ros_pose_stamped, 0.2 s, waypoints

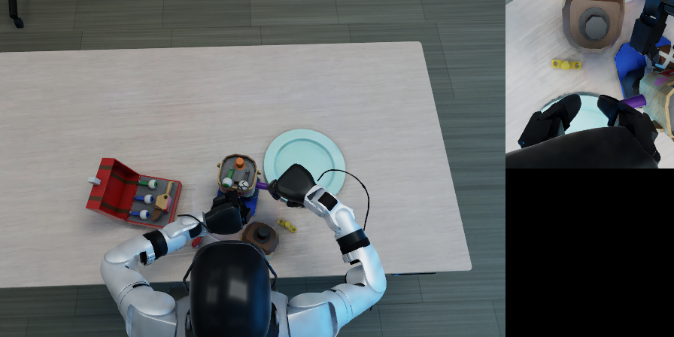R 284 -121 126, -3 11 -99, 46 88 8, 19, tips -9 70 129, -9 94 128, -47 40 57. L 292 9 77, 77 -17 -61, -21 -98 -1, 23, tips 3 68 122, 2 99 128, 45 46 56. Camera 28 -32 1064, 34 -1 -94, -1 -100 1
right_pose: {position: {x: 0.2842, y: -0.1205, z: 0.1264}, orientation: {x: -0.236, y: -0.970, z: -0.049, w: 0.027}}
right_gripper: {position: 0.0187}
right_thumb: {thumb_x: -0.0087, thumb_y: 0.0695, thumb_z: 0.1288}
right_index: {index_x: -0.0089, index_y: 0.0939, index_z: 0.1276}
right_middle: {middle_x: -0.0472, middle_y: 0.0404, middle_z: 0.0571}
left_pose: {position: {x: 0.2918, y: 0.0095, z: 0.0768}, orientation: {x: 0.892, y: -0.098, z: 0.439, w: 0.044}}
left_gripper: {position: 0.0232}
left_thumb: {thumb_x: 0.0027, thumb_y: 0.0680, thumb_z: 0.1224}
left_index: {index_x: 0.0023, index_y: 0.0992, index_z: 0.1281}
left_middle: {middle_x: 0.0450, middle_y: 0.0463, middle_z: 0.0564}

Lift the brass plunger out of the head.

right_pose: {position: {x: 0.3065, y: -0.1029, z: 0.1487}, orientation: {x: -0.207, y: -0.978, z: -0.030, w: 0.028}}
right_gripper: {position: 0.0288}
right_thumb: {thumb_x: -0.0087, thumb_y: 0.0698, thumb_z: 0.1288}
right_index: {index_x: -0.0088, index_y: 0.0936, index_z: 0.1275}
left_pose: {position: {x: 0.2936, y: 0.0094, z: 0.0778}, orientation: {x: 0.894, y: -0.092, z: 0.435, w: 0.046}}
left_gripper: {position: 0.0000}
left_thumb: {thumb_x: 0.0028, thumb_y: 0.0676, thumb_z: 0.1225}
left_index: {index_x: 0.0024, index_y: 0.0995, index_z: 0.1282}
